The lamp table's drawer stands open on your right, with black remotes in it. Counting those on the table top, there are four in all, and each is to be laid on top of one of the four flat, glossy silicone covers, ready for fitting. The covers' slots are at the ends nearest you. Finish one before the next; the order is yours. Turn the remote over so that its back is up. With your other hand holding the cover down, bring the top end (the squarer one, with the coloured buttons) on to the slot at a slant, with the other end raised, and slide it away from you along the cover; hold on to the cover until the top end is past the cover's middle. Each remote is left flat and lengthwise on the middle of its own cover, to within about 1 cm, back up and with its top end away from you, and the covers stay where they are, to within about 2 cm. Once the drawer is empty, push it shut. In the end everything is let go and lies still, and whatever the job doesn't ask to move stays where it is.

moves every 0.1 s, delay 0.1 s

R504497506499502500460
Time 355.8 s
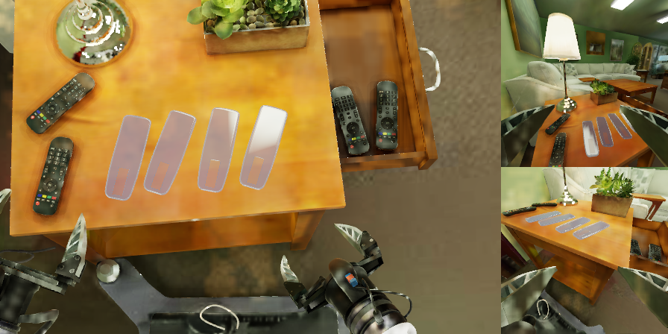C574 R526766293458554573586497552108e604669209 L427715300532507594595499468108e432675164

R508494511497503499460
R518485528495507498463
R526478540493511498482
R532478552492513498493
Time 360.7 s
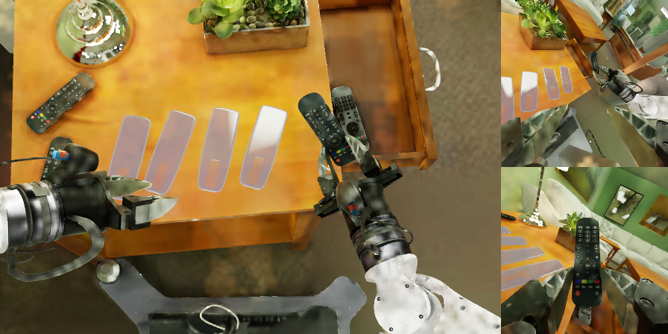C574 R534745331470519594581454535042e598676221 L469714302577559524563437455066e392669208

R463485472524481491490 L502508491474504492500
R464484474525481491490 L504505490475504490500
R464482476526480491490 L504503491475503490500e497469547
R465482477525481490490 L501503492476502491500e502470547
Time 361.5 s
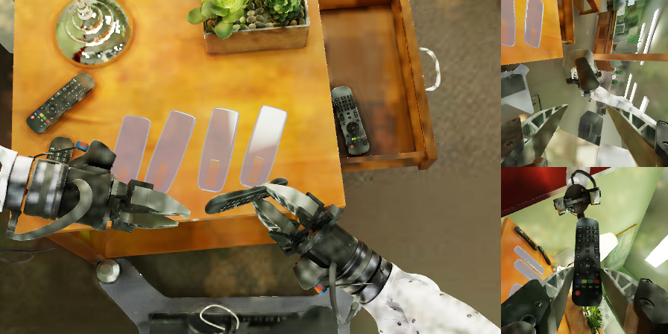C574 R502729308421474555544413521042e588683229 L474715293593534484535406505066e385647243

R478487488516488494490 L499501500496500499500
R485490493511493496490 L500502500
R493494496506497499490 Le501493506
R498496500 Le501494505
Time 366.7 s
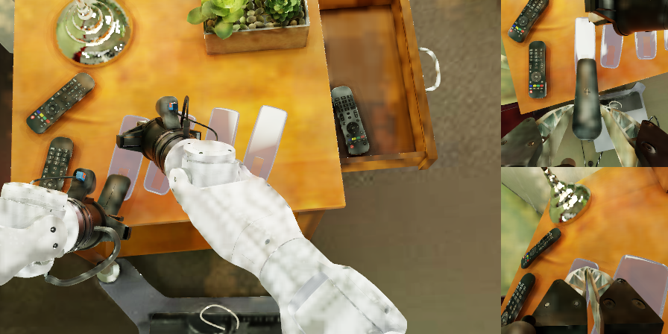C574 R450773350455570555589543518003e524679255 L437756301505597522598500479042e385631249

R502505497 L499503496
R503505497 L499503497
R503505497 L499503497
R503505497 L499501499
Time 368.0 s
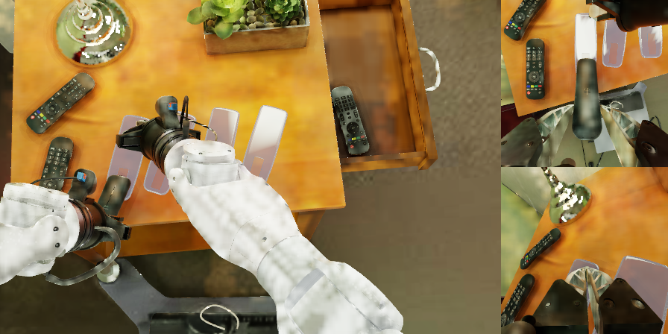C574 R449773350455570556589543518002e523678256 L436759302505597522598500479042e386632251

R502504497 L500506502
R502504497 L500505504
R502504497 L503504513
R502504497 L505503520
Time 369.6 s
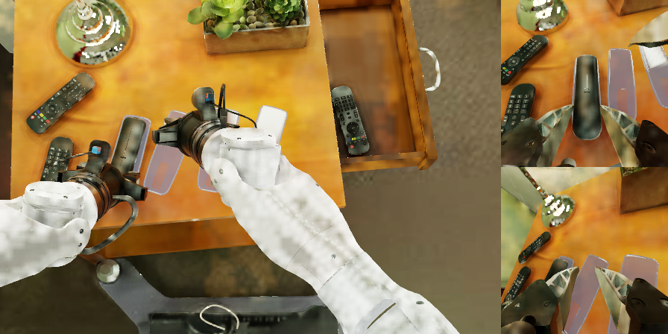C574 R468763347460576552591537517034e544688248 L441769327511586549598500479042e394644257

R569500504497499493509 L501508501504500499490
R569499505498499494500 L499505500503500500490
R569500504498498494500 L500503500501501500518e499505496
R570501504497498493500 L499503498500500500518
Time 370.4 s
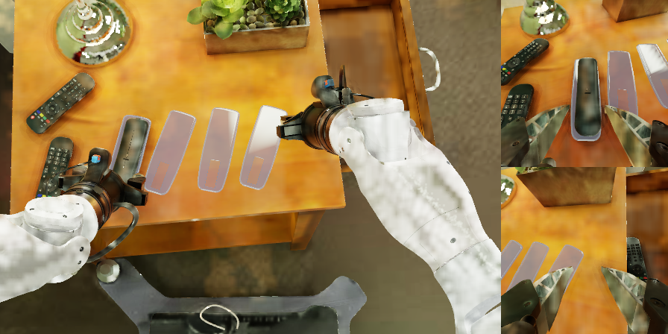C574 R526766348475588541596518520054e575681249 L441768327512582555598500479059e392645254

R565509503497498493500 L480454478
R559515504498499493500 L474460471
R535530502498499496500 L477474474e478484457
R517540503 L487483483e487492469
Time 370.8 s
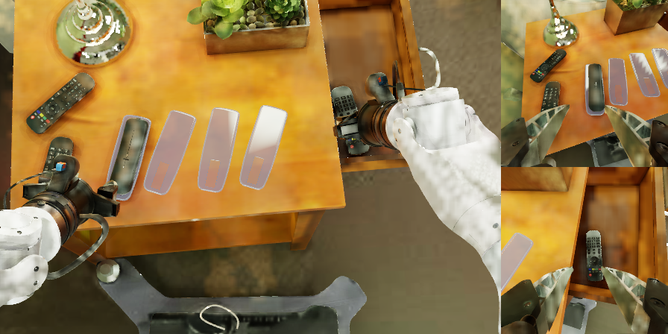C574 R551772349482591537597510522054e583674252 L432752318512582556598500479059e381635241

R502536501 L496491493
R499525500 L499498497
R497510503
R497501503
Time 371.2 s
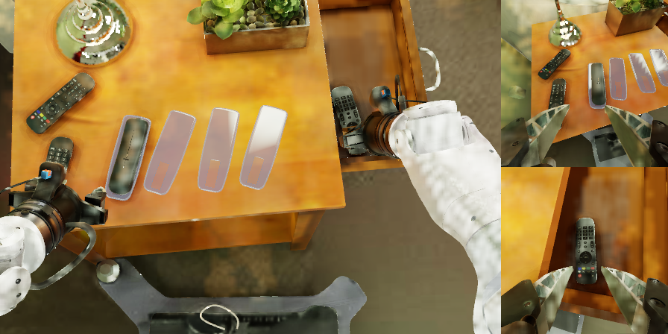C574 R554785348483592536597509522054e577675256 L430749315512582556598500479059e379633234

R497497505
R497496505
R497497504
R497497504
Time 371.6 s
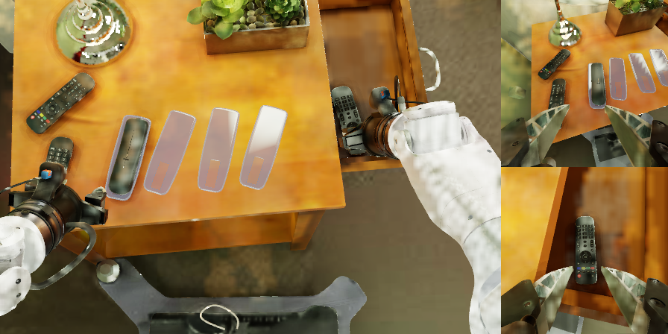C574 R554786348483592536597509521054e576675256 L430749315512582556598500479059e379633234

R497497503
R498498501
R499499501
hold
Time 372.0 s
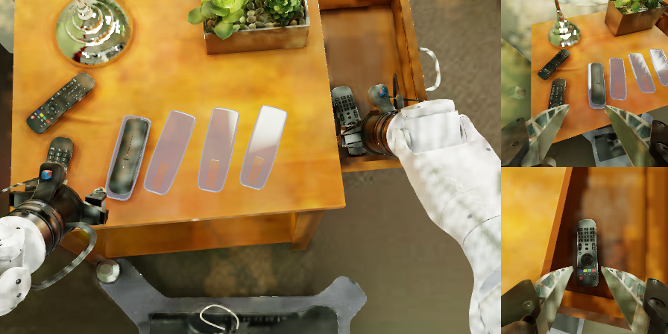C574 R553785349483592536597509522054e576675256 L430749315512582556598500479059e379633234

hold
hold
hold
R499506501
R499512501500501500500
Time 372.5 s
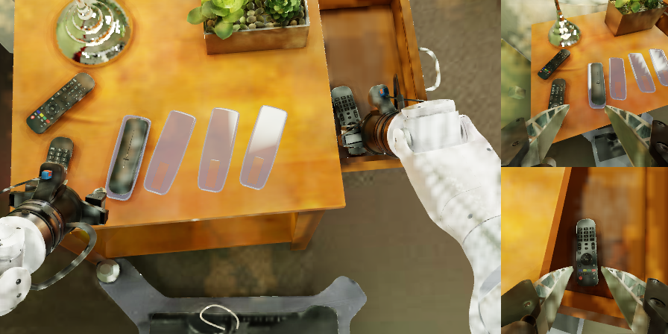C574 R553785349483592536597510522054e575675257 L430749315512582556598500479059e379633234

R500519500
R500522499
R501520499
R502517498
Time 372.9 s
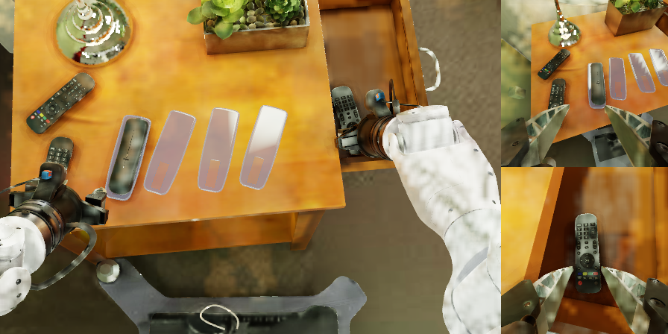C574 R553792350482591537597510521054e568675260 L430749315512582556598500479059e379633234

R502509499500500499460
R502504499500500499460
R502501500500500499460
R501501499500500499460
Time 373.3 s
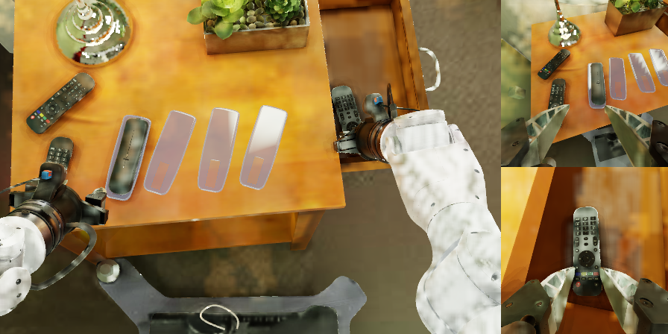C574 R553795350483591537597510521042e562675263 L430749315512582556598500479059e379633234

R501493499500500499460 L503498497499500498506
R501485498 L506496495497500496506
R502463499 L511492493494500492500
R501447498 L515488494493500490500
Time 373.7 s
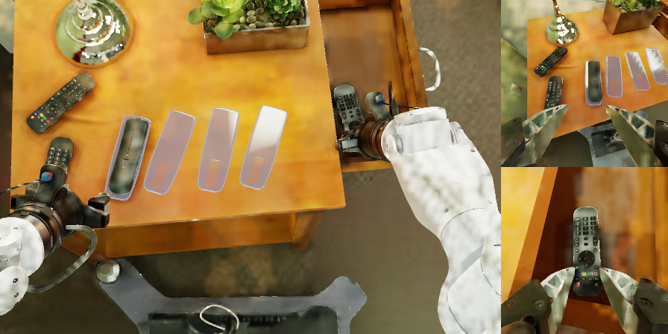C574 R554791349485592536598508520042e570675259 L432748313516584552598495479064e378632233

R495436492505497501490 L520483491490500487500
R488435485509494501490 L525481487488500484500
R478450474518486500490 L527478487488499483500
R472462471526481499490 L526478486487499483500
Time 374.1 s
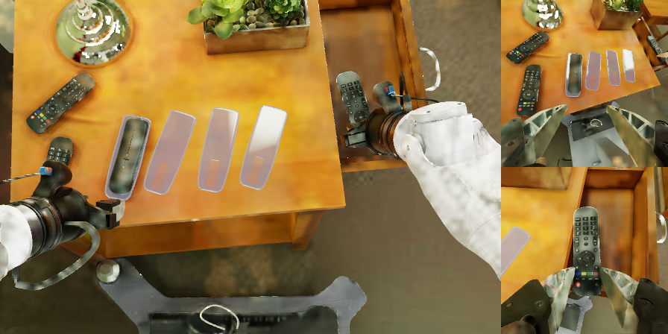C574 R551767345482588544596506527042e590673245 L442742306534586538594472481064e377630230

R468476462527479498490 L526478486486499483500
R468480462527479498490 L525479487486499483500
R468482462527479499490 L526479487486499482500
R470483462527480499490 L527480486486499482500
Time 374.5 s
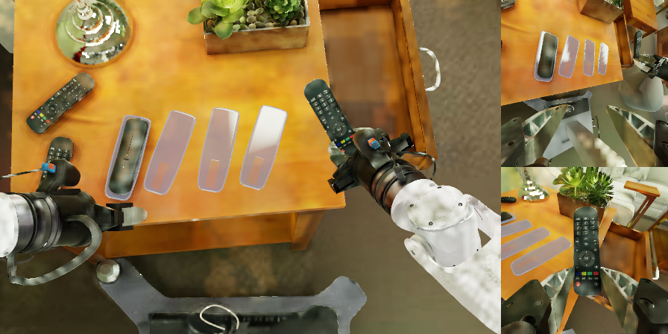C574 R539754335466564569584487552042e603668227 L454734299555581520583445491064e377629229

R470483463526480499490 L527481486486500483500
R470484463526480499490 L527481484486500483500
R472483466527481499490 L527482483486499482500e503509508
R473486466526481498490 L527483483485499482500e504511508
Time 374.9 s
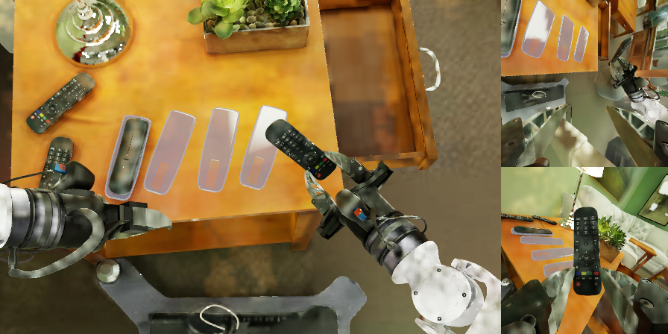C574 R526744322445533577566461564042e606666221 L466725292575566505566425504064e378630233

R472484467527481499490 L527483483485500483500
R473483469527482499490 L526483483486500483500
R473484470526482499490 L521487486488500486500
R472482471527481499490 L516492488490500490500
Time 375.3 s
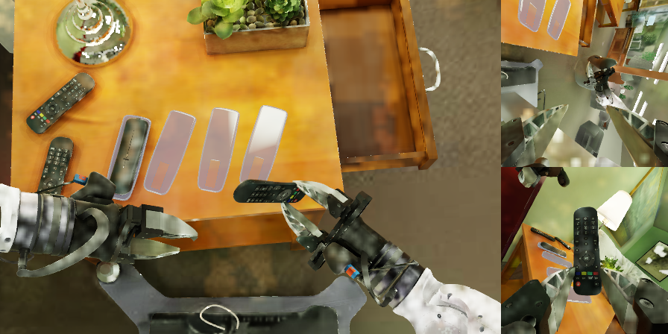C574 R514736308424504565546434559042e602671220 L477717285589545494545413520064e380634237

R474482474526482499490 L512494492493499493500
R476482477525484500490 L509495494495499494500
R483486485518489500490 L504498496497500497500
R489491492510493500490
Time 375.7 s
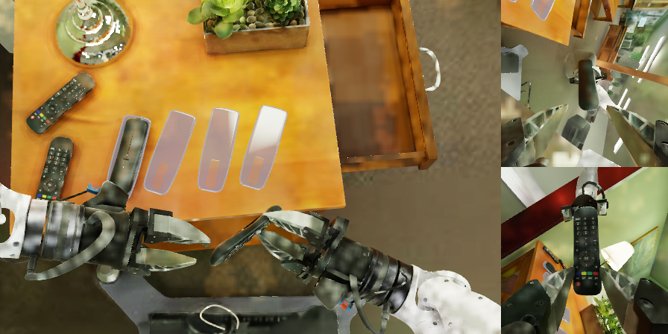C574 R504729297411487543533416542042e597676222 L482714282593535491536411528064e381636239

R495495497505497500490
R498497500e500499506
Re501498505
hold
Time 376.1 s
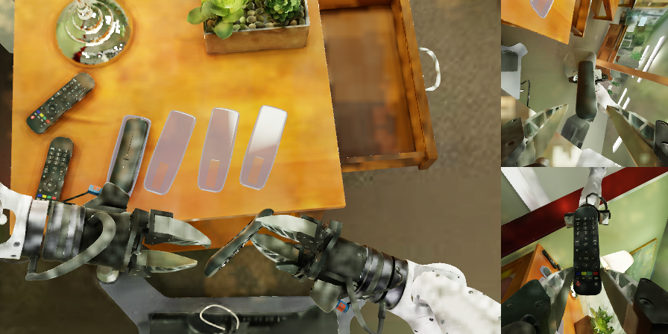C574 R501727295408483537531412537042e596677225 L482714281593535490536411529064e381636239

hold
hold
hold
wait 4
L509503499
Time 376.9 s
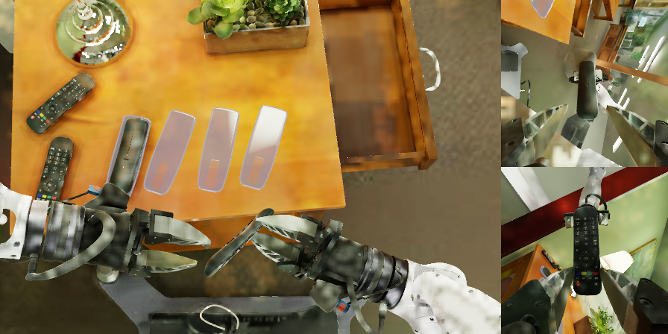C574 R501727295408483537531412536042e596677225 L482715282593535490536411529064e381637239

L519506497
L524507494499500500500
L522507493
L513504495499501500460
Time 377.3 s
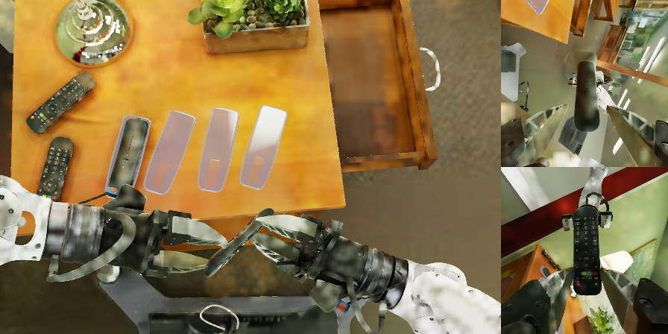C574 R501727295408483537531412536042e596677225 L488717281593535491536412529064e382638242

L505502497499501499460
L500501499500500500460
L500500500500499500460
R500500500500500501520e501498506 L500500500500500500460
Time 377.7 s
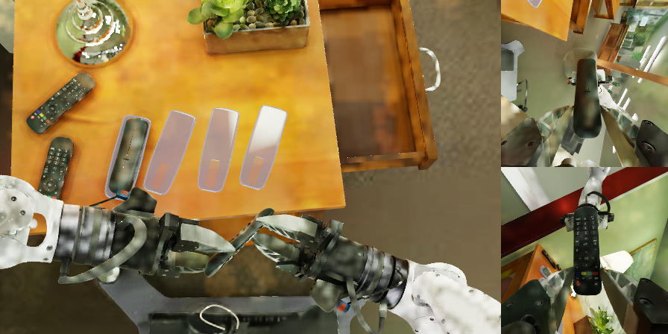C574 R501727295408483537531412536042e596677225 L491718281593535490536412530042e383639243

R500500500500500501520e501497507 L499500500500500500460
R508503497499500500518 L495499501
R517508494 L491497501e498492500
R510522512488506498500 L479504507505502508490e496486498
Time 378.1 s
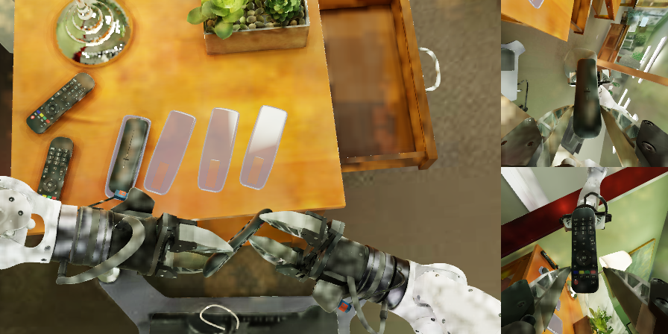C574 R503727295409482537532412536061e596676227 L490717280593535490536412530042e383638243

R497536531477512498500 L468514513509505516490
R480537540473514499500 L466516518512506519490
R472537544472515499500 L468518519513507520490
R468532546471515500460 L471519519514507521490
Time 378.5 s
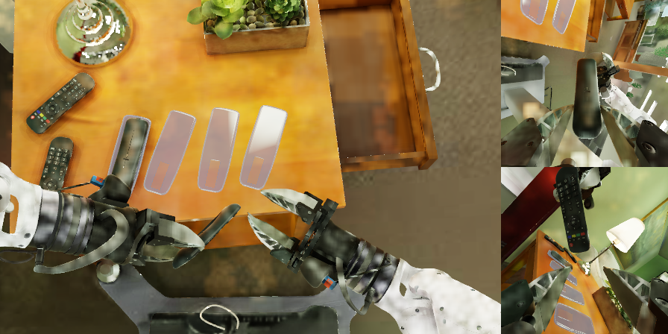C574 R501742308417501555537427557061e594678227 L477724285582556489557420516042e382633242

R468529547470515500460 L473520519514507522490
R467524546470515499460 L475520518514507522490
R467520545470516499476 L476520518514508521490
R467515543470516499489 L479521516513508521490
